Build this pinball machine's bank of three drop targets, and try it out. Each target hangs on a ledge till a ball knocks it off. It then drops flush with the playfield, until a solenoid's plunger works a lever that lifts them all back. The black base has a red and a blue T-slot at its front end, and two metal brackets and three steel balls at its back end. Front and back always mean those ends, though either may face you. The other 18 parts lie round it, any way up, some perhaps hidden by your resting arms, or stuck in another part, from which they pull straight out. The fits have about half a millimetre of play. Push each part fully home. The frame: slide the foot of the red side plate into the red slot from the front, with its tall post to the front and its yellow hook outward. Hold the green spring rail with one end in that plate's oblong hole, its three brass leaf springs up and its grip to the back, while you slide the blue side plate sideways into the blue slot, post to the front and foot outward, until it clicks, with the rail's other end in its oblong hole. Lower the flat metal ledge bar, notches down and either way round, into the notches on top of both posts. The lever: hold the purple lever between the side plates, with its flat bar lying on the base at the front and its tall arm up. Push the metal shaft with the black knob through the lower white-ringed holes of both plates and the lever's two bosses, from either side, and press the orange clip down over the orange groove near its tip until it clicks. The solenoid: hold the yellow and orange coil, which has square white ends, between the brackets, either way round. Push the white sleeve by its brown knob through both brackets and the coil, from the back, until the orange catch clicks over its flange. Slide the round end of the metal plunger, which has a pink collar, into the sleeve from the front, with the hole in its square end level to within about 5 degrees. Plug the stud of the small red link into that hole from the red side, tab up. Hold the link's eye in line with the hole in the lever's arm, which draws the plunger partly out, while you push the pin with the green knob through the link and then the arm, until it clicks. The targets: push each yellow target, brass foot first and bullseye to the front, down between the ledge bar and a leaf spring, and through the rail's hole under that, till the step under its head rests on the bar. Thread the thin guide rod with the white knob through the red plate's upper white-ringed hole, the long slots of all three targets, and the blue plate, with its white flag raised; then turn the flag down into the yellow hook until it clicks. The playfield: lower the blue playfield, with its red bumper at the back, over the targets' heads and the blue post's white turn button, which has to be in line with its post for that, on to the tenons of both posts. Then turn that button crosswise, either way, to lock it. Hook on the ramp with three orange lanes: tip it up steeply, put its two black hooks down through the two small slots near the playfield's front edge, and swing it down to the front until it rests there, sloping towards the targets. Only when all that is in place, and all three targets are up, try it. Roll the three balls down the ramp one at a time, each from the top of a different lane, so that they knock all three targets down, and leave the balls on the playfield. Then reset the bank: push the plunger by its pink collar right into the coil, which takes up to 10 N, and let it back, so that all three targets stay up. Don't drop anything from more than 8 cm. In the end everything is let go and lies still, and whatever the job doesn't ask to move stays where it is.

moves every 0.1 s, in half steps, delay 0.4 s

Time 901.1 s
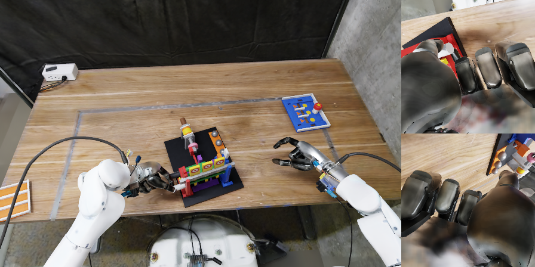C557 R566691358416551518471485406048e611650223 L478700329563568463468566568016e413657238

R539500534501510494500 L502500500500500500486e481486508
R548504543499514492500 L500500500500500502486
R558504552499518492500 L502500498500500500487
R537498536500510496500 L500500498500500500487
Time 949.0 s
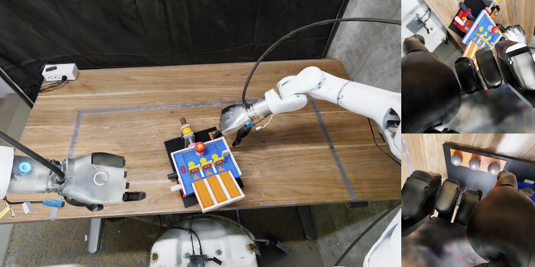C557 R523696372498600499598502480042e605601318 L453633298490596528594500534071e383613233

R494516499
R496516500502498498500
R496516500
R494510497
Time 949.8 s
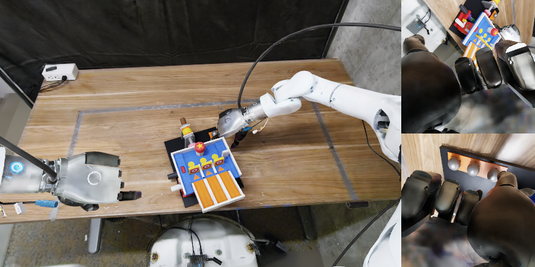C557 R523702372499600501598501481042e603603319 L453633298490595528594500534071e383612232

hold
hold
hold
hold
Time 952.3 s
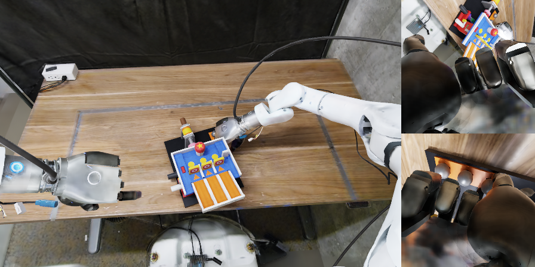C557 R521712372500600501598500482025e598609320 L453633298490595528594500534071e383610231

hold
hold
hold
R493480515
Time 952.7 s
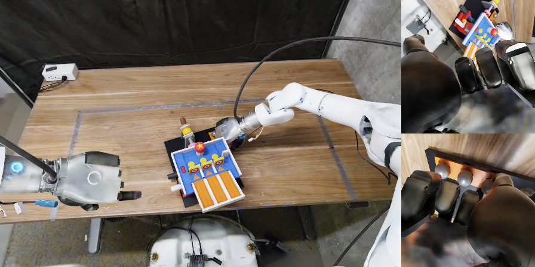C557 R521712371500600500598500482025e597608320 L453633298490595528594500534071e383610231

R487462533
R478426540502496500490
R475398536504494500490
R474382520504490502490
R477376506504488502490
R482376496504488500490
R484376495504488500490
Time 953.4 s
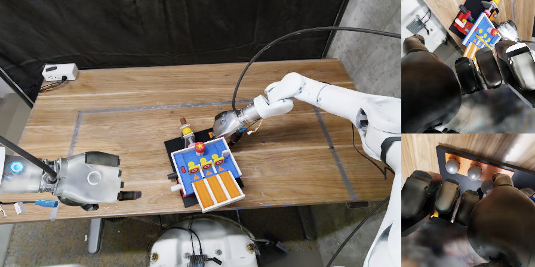C557 R519702375501600499599499484025e596604322 L453633298490595528594500534071e383610231

R483378488504488502490
R484378482504488502490
R483384470504486500490
R481388462504484500490
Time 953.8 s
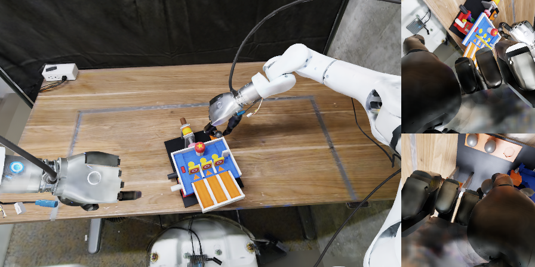C557 R515677372500600499600500494025e597592323 L453633298490595528594500534071e383610231

R481406442504482500490
R485422426504482500490
R489452423502484500490
R490476431502486500490
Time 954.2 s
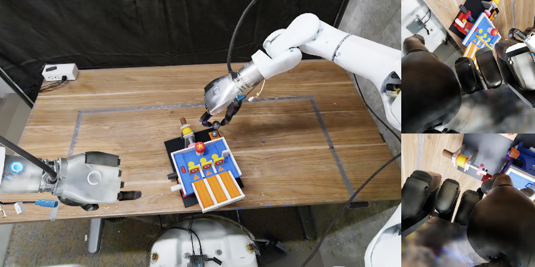C557 R511655364499600500600501505025e599582322 L453633298490595528594500534071e383610231

R492490433502488498490
R496492459500492500490
R496498459500494500490
R495508445502494500490
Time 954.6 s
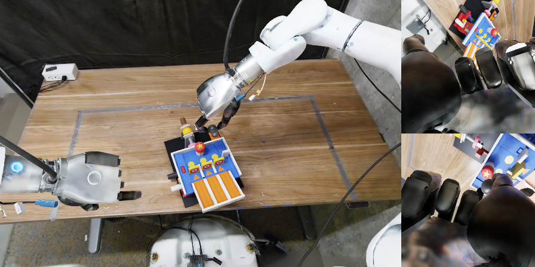C557 R508648348500600501599500516025e603576320 L453633298490595528594500534071e383610231

R492512429502490500490
R498506456500494500490
R498510458500494500490
R495518447500494500490
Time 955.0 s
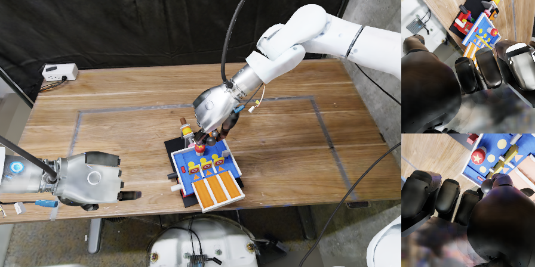C557 R507648337500600501598500522025e606575318 L453633298490595528594500534071e383610231

R496524431500492500490
R498516460
R498518460500494500490
R497524449502494500490
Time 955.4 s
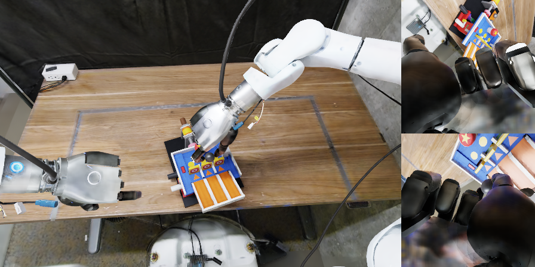C557 R506651328500600501597500526025e608576316 L453633298490595528594500534071e383610231

R496526437500492500490
R498516460
R498522476
R500528482502498500490
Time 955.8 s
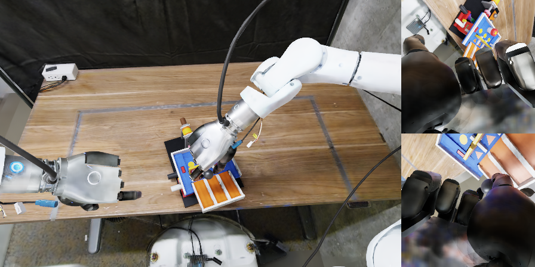C557 R505655318499600501595500530025e610578315 L453633298490595528594500534071e383610231

R500530478
R500522482
R499512492
R500512500
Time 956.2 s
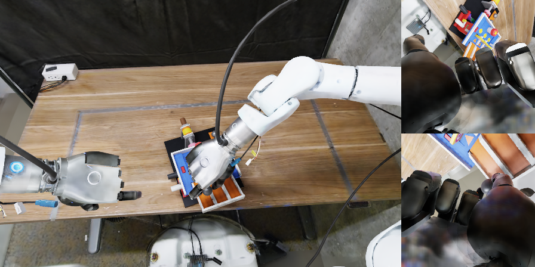C557 R504660311500600502594500533025e612581314 L453633298490595528594500534071e383610231

R500514504
R500516502
R500516502
R500516502
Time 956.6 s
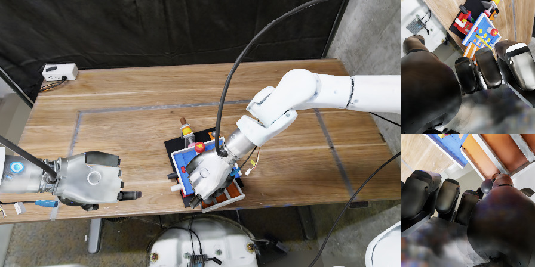C557 R504663308499600501594500534025e612583314 L453633298490595528594500534071e383610231

R500514502
R498508504
R498502504
R498500504
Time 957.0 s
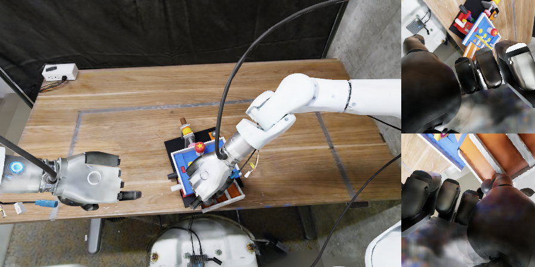C557 R504666308499600501594500534025e612585314 L453633298490595528594500534071e383610231

hold
hold
hold
hold
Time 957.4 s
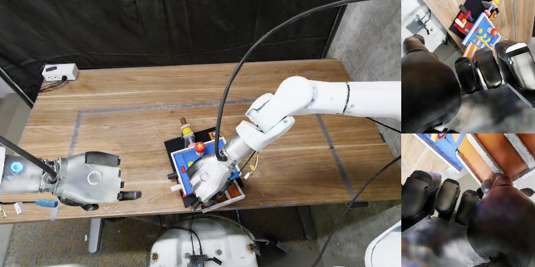C557 R504667308499600501594500534025e612585314 L453633298490595528594500534071e383610231

hold
hold
R500502502500498500514
R500502500500498500508
R502502498500500500516
R502502498500500500511
R502502500500500500506
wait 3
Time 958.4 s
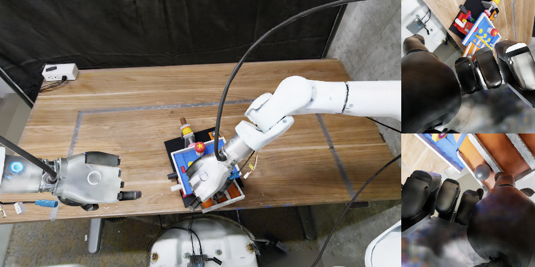C557 R504667308499600501594500534038e612585314 L453633298490595528594500534071e383610231

hold
R500496504
R499492508
R499492506
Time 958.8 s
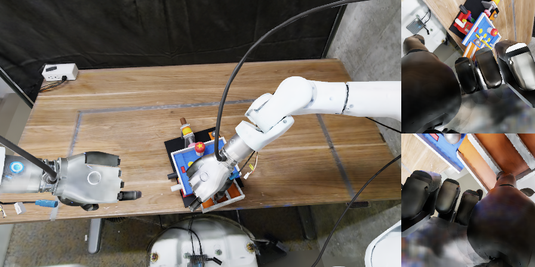C557 R504668308499600501594500534039e612585314 L453633298490595528594500534071e383610231

R498494502
R496496500
R496496500
R496496500
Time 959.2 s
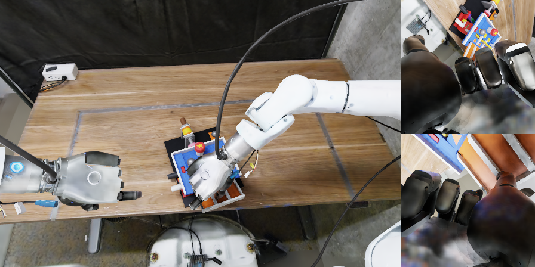C557 R505667309500600501594500534039e612585314 L453633298490595528594500534071e383610231

hold
hold
hold
hold
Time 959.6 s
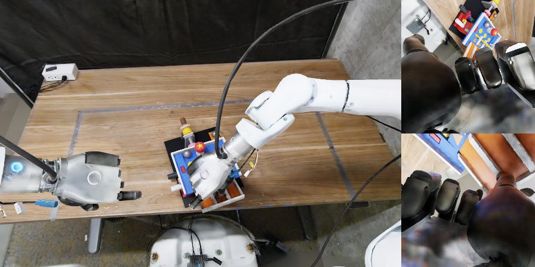C557 R504667309499600501594500534039e612584314 L453633298490595528594500534071e383610231

R500474500
R502450502
R503442536504504500500
R506444571506508501500
R506462585508510501506
R505478581506510501506
R507486575504510500500
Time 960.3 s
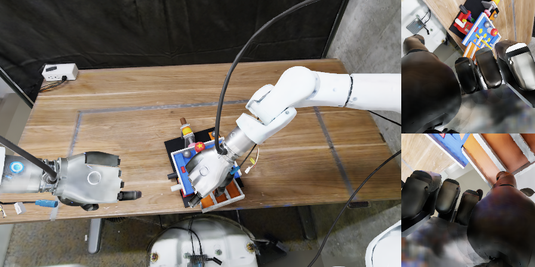C557 R505658313499600501594500533039e611581314 L453633298490595528594500534071e383610231

R504492547504506500500
R504494547504506498500
R505494559504508498500
R507492577506510501500e489510509
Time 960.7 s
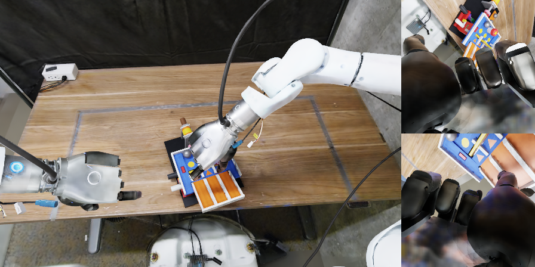C557 R506653326499600504596500527044e610578315 L453633298490595528594500534071e383610231

R506496547504506500500e493512505
R504504545502506500500
R507506559504508500500
R507506575506512501500
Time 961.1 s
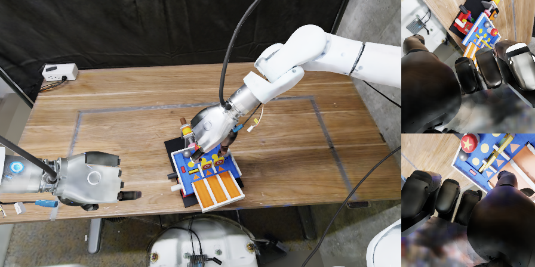C557 R507651338499600508598499522044e609577316 L453633298490595528594500534071e383610231

R504504545502508500500
R506512541502508500500
R509522555506510501500
R514528570506514499500
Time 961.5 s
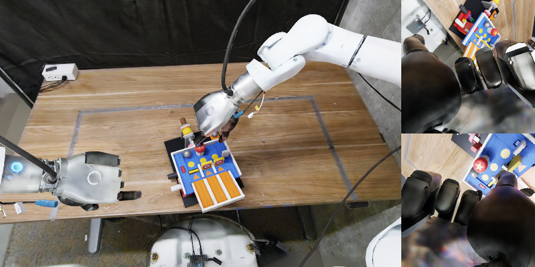C557 R508652349499599511599499516044e607579317 L453633298490595528594500534071e383610231

R512538561506514501500
R511548555506514501500
R516554550504514500500
R516562542504514500500
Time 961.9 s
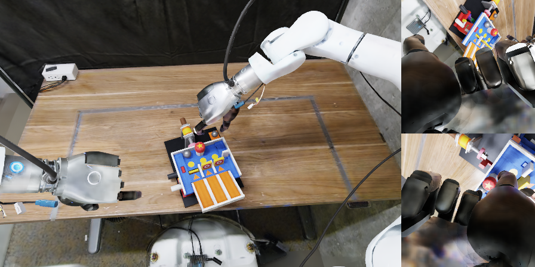C557 R509655360500599514600498509044e606581318 L453633298490595528594500534071e383610231

R515568532506514499500
R518574526504512498500
R513548511500506500500
R513552509500508500500
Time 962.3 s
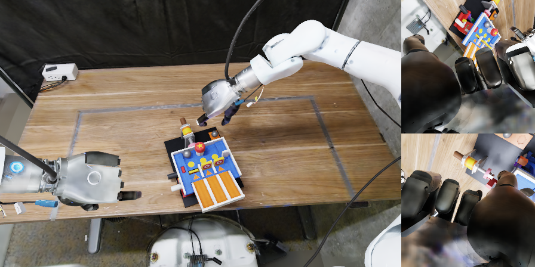C557 R511664371501598519600499500044e606585319 L453633298490595528594500534071e383610231

R515564515504510500500
R521580512504512498500
R514554499500508498500
R512552499500506498500
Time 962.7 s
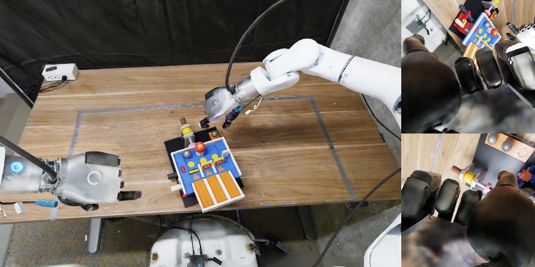C557 R513674375502598522600500493044e607591318 L453633298490595528594500534071e383610231

R511558507504508500500
R516564503502508500500e507542487
R516556497500506498500
R508532499
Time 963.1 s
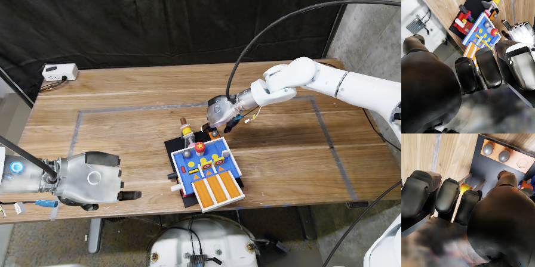C557 R515684378503597524599500488044e608597317 L453633298490595528594500534071e383610231

R506524503
R505524507
R504526504500502500500
R504524500
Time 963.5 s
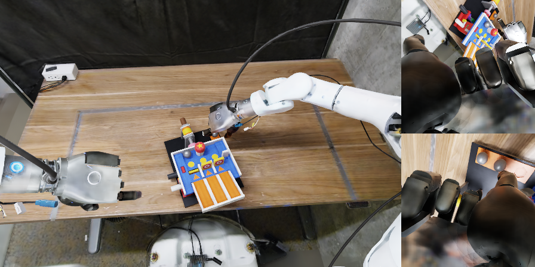C557 R517694378505597525599500484044e608602315 L453633298490595528594500534071e383610231

R504522500
R504522500
R504520500
R504522500
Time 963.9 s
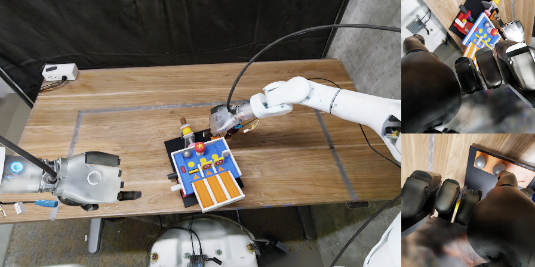C557 R517698380504597526598500483044e607604316 L453633298490595528594500534071e383610231

R504516500
R502510496
R502506496
R502506498
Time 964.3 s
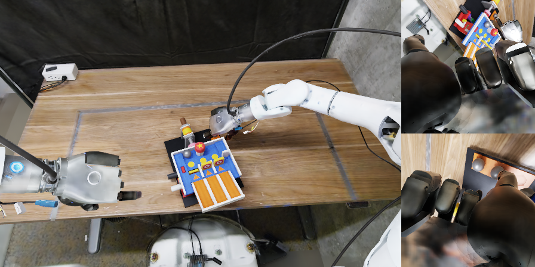C557 R517700380504597526598500483044e607605316 L453633298490595528594500534071e383610231

R502506498
R502506498
R502504498
hold
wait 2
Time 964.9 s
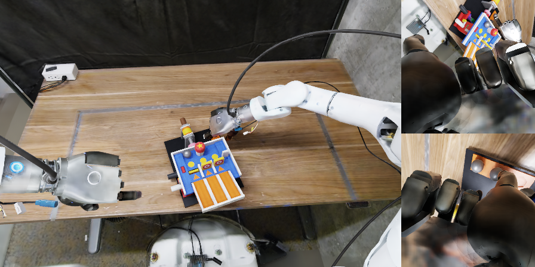C557 R517701380504597525598500483044e606605316 L453633298490595528594500534071e383610231

R502518502502502500500
R501532506
R502532500
R500526502
R500522504
R500520504
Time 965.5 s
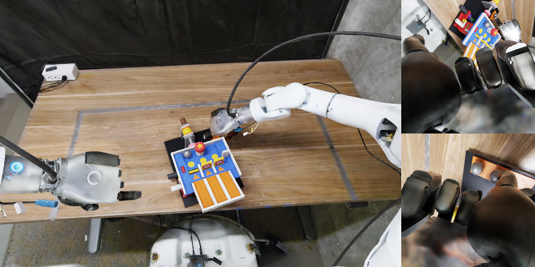C557 R518704381505596527598500482044e606606316 L453633298490595528594500534071e383610231

R500512502
R500508502
R500510502
R500514502
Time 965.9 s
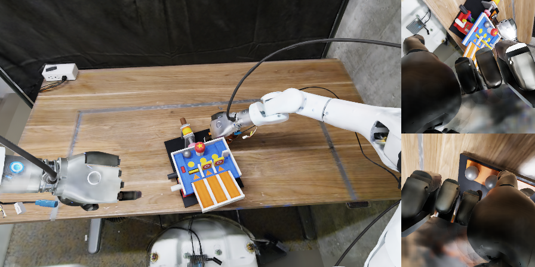C557 R518709382505596526598500482044e604609316 L453633298490595528594500534071e383610231

R498510500498500500489
R496506498498500500489
R496504496500500500486
R497504494500500500490
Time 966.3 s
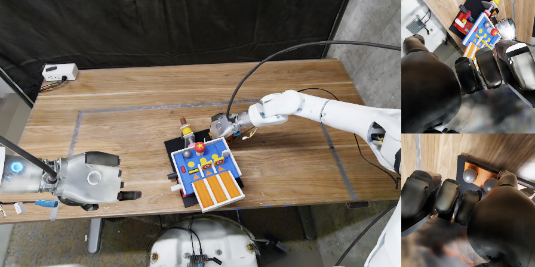C557 R518711382505596526598500482044e603609317 L453633298490595528594500534071e383610231

R498502496500500502473
R500502498500500502477
R500502498500500500478
R500500498498500500478
